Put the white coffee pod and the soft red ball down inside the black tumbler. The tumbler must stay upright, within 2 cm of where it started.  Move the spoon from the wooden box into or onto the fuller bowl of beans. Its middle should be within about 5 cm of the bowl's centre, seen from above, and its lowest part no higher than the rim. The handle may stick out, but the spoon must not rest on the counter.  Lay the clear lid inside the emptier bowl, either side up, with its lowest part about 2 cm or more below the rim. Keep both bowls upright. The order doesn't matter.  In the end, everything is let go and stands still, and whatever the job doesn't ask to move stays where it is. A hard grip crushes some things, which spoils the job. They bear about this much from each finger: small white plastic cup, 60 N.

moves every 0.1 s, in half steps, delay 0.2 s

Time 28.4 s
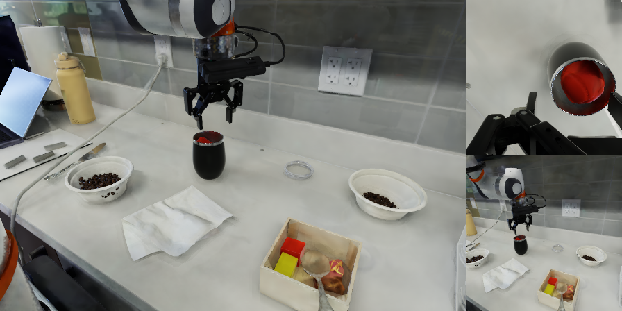C529 R493572416499600509413504450077e459450314

R671566516488456503507
R669574523488456503500
R661574525490456504500
R657570527490458504500
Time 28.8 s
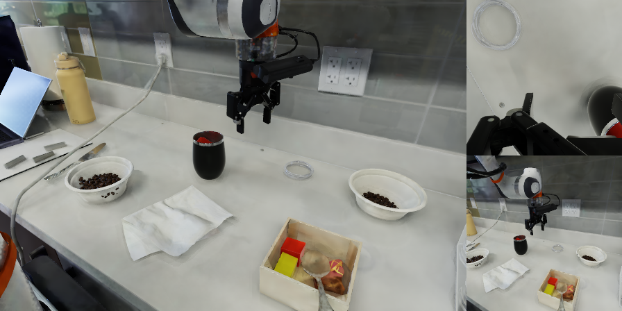C529 R518577415501600505424504435085e468455319

R635562524492464504500
R617554523492468504500
R583542520494476504500
R559532519494480506500
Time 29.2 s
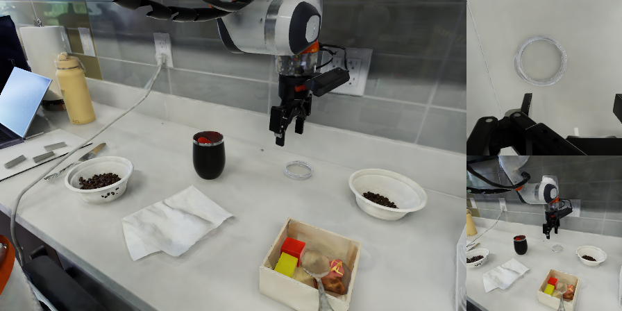C529 R540585416502600502436503423085e480464325

R533522515496486506500
R519516511496490506500
R510514506496492506500
R506512504496494506500
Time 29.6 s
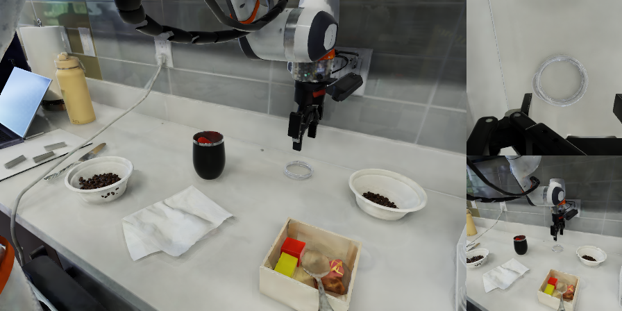C529 R546587418503600501441503419085e484469328

R504512502496494506500
R502514502496494508500
R502512504498496506500
R502510504
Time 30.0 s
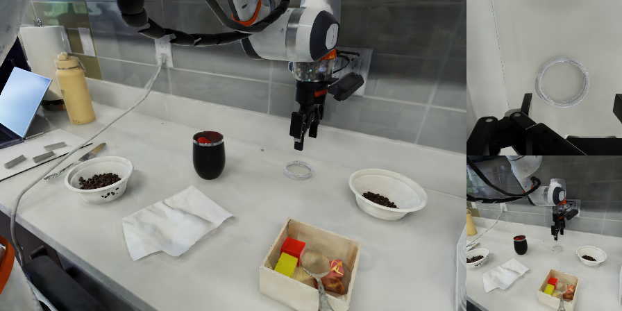C529 R547587417502600500442501418085e485470328

R498506504
R496500502
R494496502
R496496500
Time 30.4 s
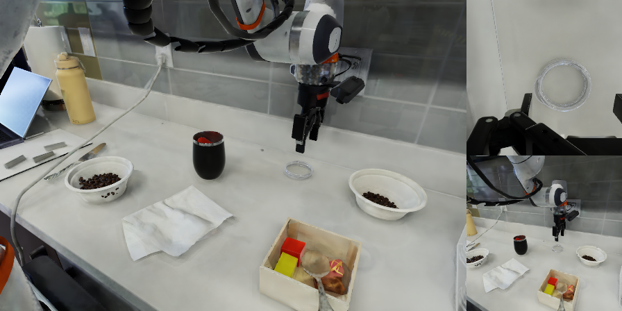C529 R548589418501600499443500418085e486471329

R496496500
R496498498
R496498498
R496498498
R496498498
R496498498
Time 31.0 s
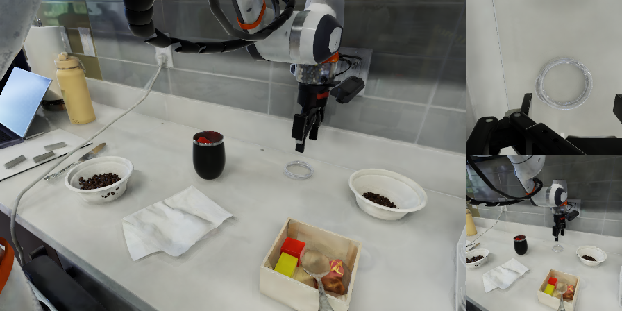C529 R547589418500600500443500418085e487472329

R498498496
R498498496
R498498496
R498498496
R498498496
R498498496
R498498496
R498498496
R498500496
hold
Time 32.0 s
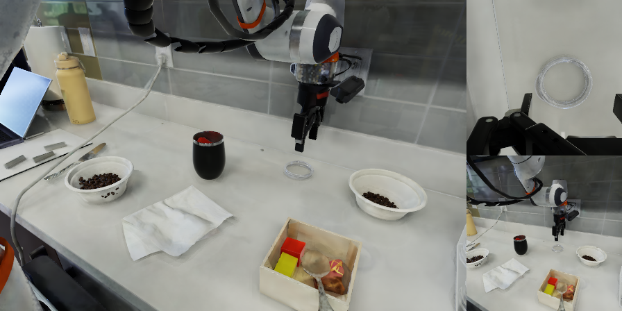C529 R547589418500600500443500418085e486471329

hold
hold
hold
hold
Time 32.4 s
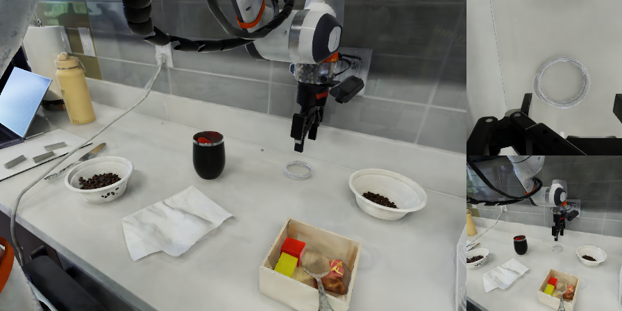C529 R547589418500600500443500418085e486471329

hold
R502508494502520500500
R499516488504540502500
R497526480506566502500
R497532476508584502500
R493534472508592500500
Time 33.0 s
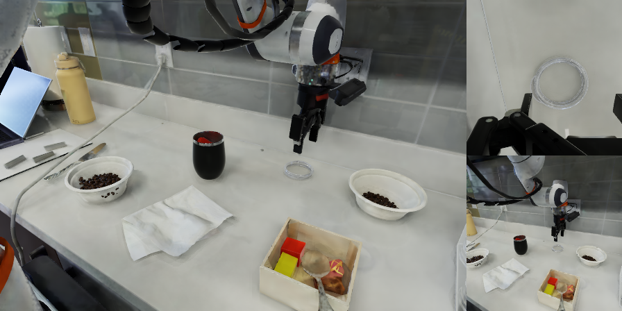C529 R546590416498600501432499426085e486471328

R491534472508596500500
R489534472508598500500
R487534475508600500500
R489538476508588500500
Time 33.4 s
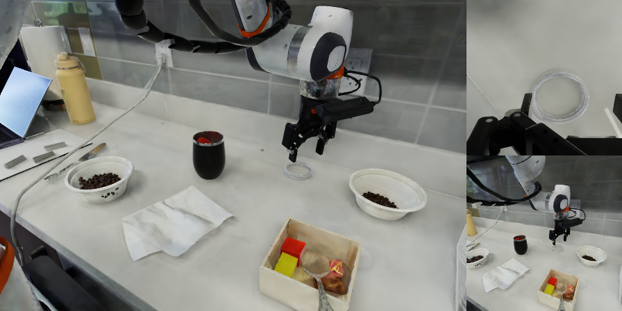C529 R546596412497600506407499464085e485469328

R489542480506574500500
R492550490504550498500
R494558500502530498500
R496552510502516496500
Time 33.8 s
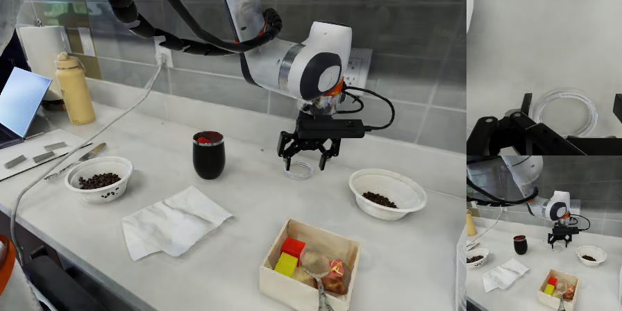C529 R545602407499600510400498501085e484469328

R501548516502510496500
R503536524502506496500
R505524530500506496500
R506516546
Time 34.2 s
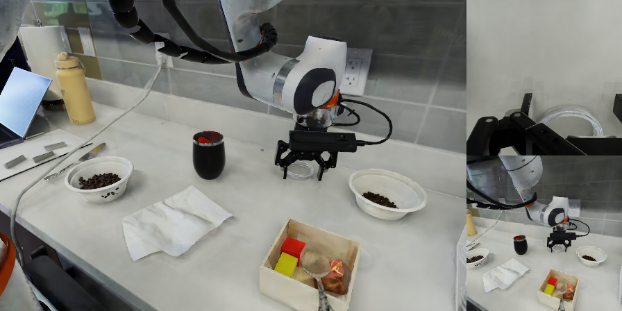C529 R544608406499600510400499506085e484470329

R509510564
R511510576
R514512579
R513516567
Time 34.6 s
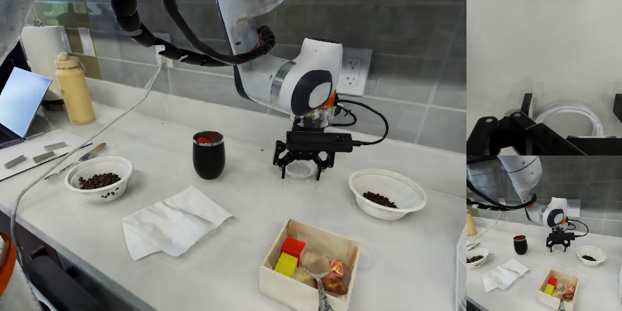C529 R543607411500599511400500507085e484471331

R514518553
R514518537
R513518527
R511516520
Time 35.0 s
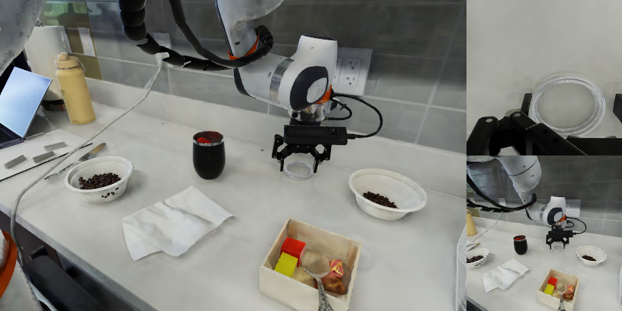C529 R544607417501599512400500507085e484474334

R509516518
R507516518
R507516518
R507514516
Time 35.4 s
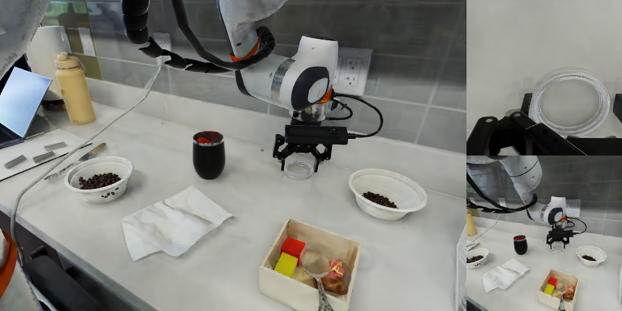C529 R544607418500599512400500507085e485475335

R509510512
R508504506
R506498502
R504496498
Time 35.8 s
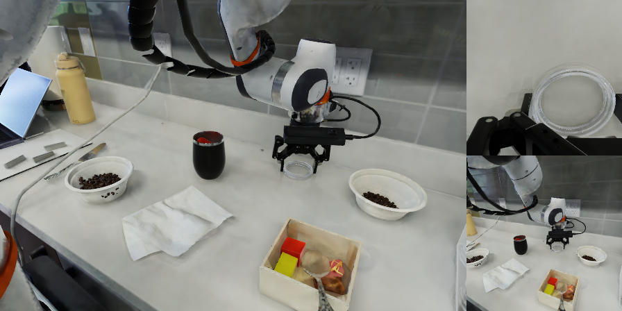C529 R544610420501600510400500508085e485477336

R500494498
R498496496
R496498496
R496498496
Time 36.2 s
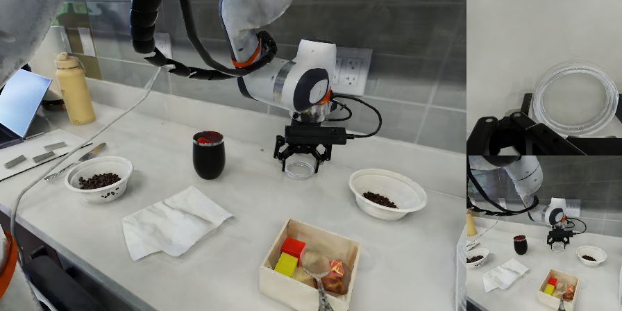C529 R545610420501600510400501508085e485478337

R496498496
R496498496
R496498496
R496498496
R496498496
R496498496
R496498496
R496498496
R498496498
R498496498
R498496500
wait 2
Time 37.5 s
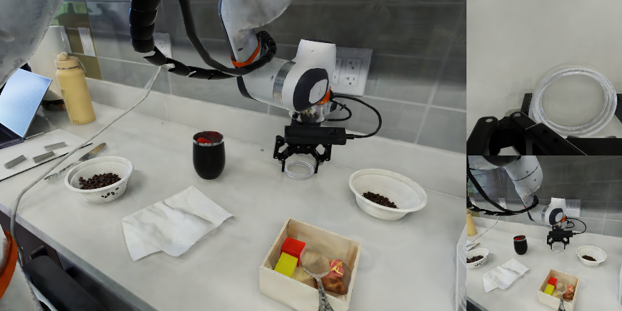C529 R545609420501600509400500508085e485477336

hold
hold
hold
R502500502502500500460
R502500502502500500460
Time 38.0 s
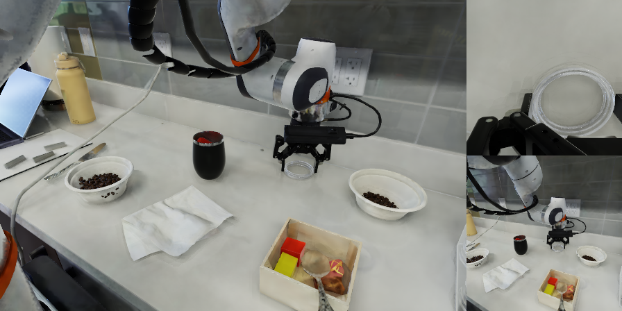C529 R545609420501600509400500508085e485477336

R502500502502500500460
R502502500502500500460
R502502502502500500460
hold
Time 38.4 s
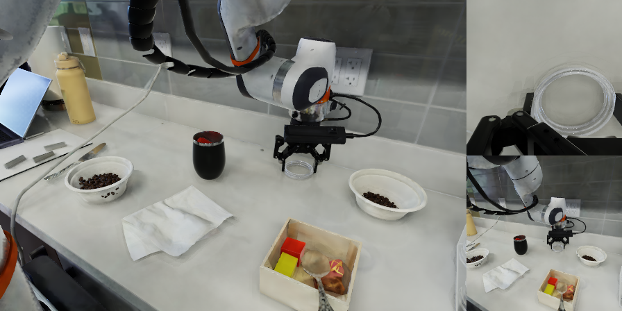C529 R545609419501600510400500508082e485477336

hold
hold
hold
R500486502
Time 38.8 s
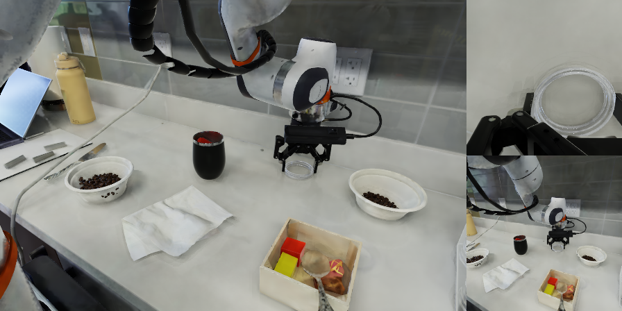C529 R545609420501599510400500509082e485477336

R500470500
R515430487
R529394471
R559380435
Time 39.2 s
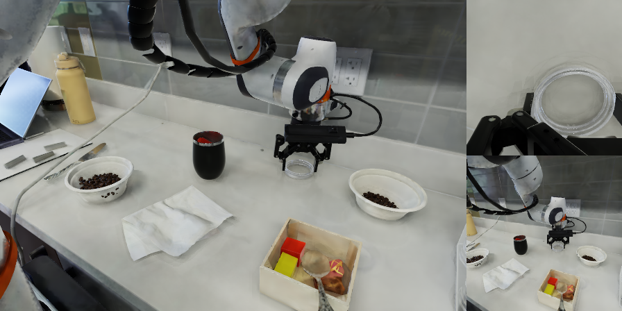C529 R546607420502599511400501509082e485475334

R582378404496498504490
R603406379496496506490
R612436367496496506490
R612474369498498506490
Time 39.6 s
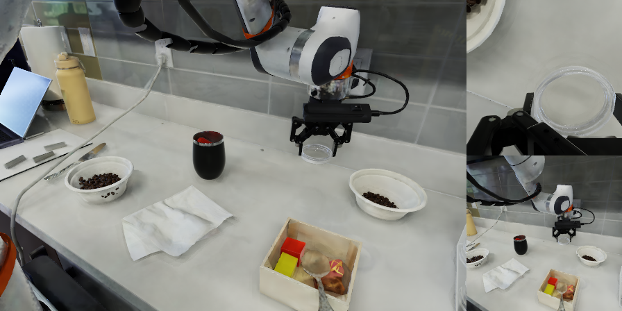C529 R559589411504599511400503509082e485469327

R611498379498498506490
R594512402498498508490
R583518424498496508490
R562518457500496506490
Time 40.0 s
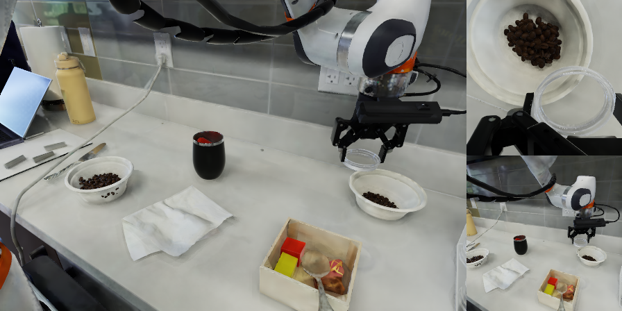C529 R577586389504599510401503510082e490467319

R547516480500496506490
R526512499500496506490
R514508509500498506490
R509504514500498506490
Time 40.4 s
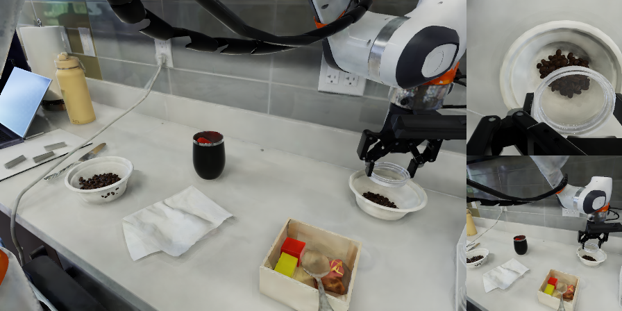C529 R585588381504599510400503509082e493469316

R507502514500498506490
R507502514500498506490
R507502512500498506490
R509502512
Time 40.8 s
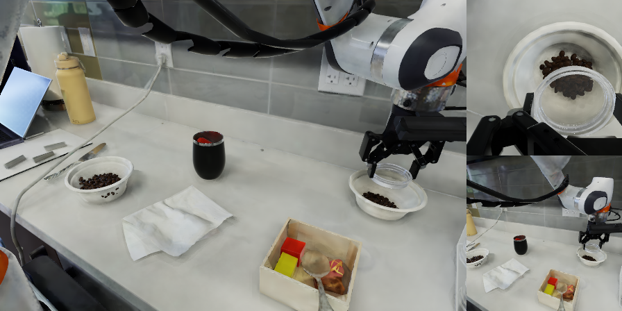C529 R585588381503599510400502509082e494470317

R508502510
R506502506
hold
hold
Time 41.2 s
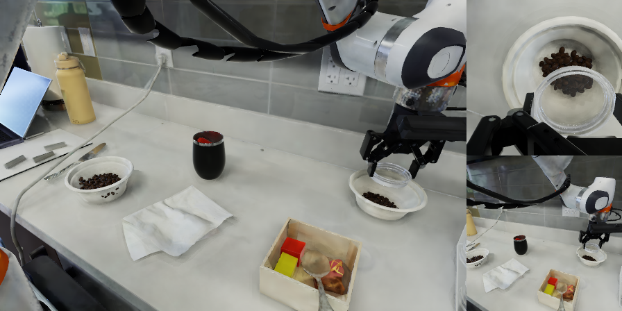C529 R586589383501599510400500508082e495471318

hold
R498498496
R498498498
R496498498
R496498498
R496498498
R496498498
R496498498
R496498498
R496498498
R496498498
R496498498
R496498498
R496498498
R496512496
R498528496
R500546496
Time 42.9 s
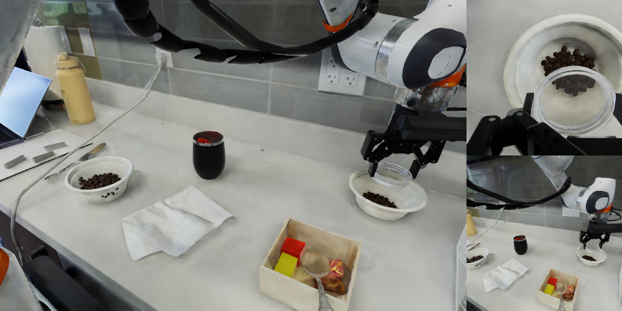C529 R586589383501599510400500508082e495472318

R504560500
R510570504
R514574505
R516566507
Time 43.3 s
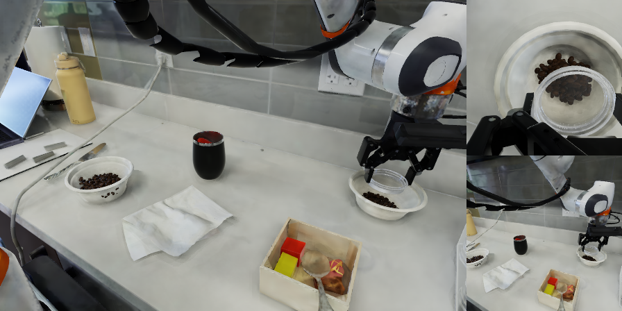C529 R584594381499600509400498508082e496473319

R516554509
R518534509
R519522511
R519514511504500496514
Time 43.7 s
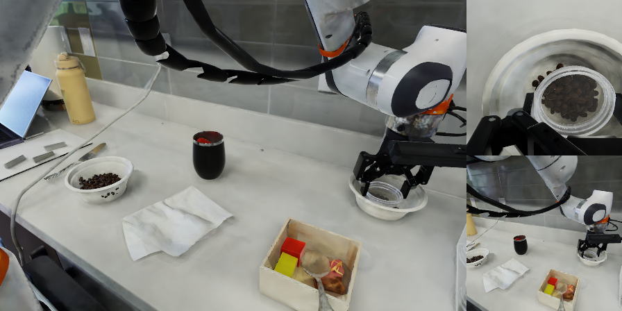C529 R583602381499600508400498508082e498476320

R519510511504500496507
R519510511504500496507
R519510511
R516512509
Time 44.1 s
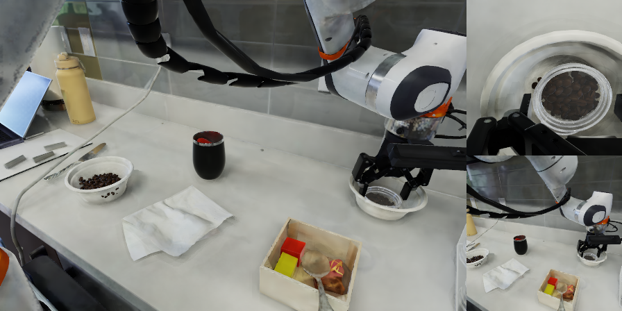C529 R584602381499600509400499508089e498476320

R512512507
R510508506
R506504506
R504500504
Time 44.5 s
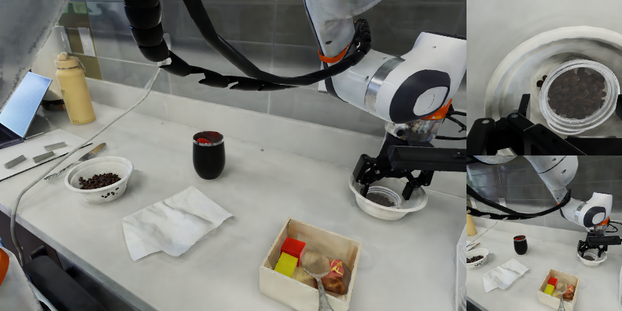C529 R585603382501600510400500508089e499477320

hold
hold
R498484500
R498468498
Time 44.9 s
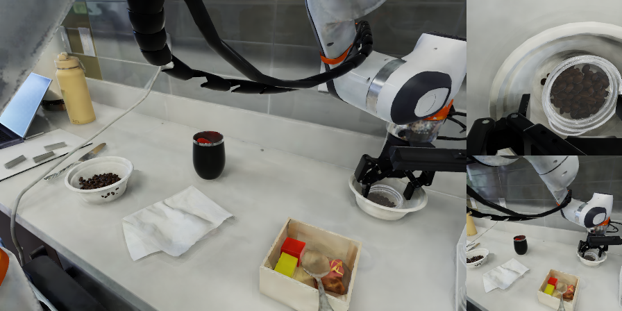C529 R586603382501599510400500508089e499478321

R494436496
R488404491496500502500
R456390452490502504493
R428388415486504505493
